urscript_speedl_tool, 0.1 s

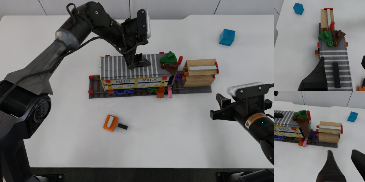R 263 612 235, -16 64 75, 98 1 20, 40. L 22 598 379, 64 77 3, 6 -1 -100, 74. Camera 845, -1 92 38, 100 1 0

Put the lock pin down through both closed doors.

speedl(in_tool([0.000, 0.000, 0.000, 0.00, 0.00, 0.00]), a=5) # right
rq_move(151) # right
speedl(in_tool([-0.045, 0.022, -0.120, 0.35, -0.07, -0.41]), a=5) # left
rq_move(66) # left
